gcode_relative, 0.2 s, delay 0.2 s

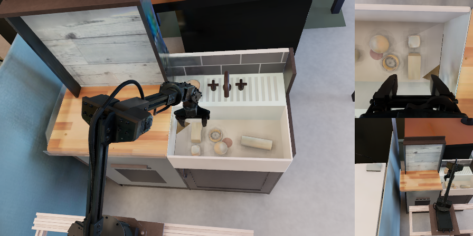R 345 -137 101, -3 1 -100, -4 100 1, 55. Camera 6 -250 793, 44 21 -87, 11 -98 -18

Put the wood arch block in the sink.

G91 G1 X0.7 Y0.8 Z3.0 A-0.1 B-0.2 C0.0 S56.0
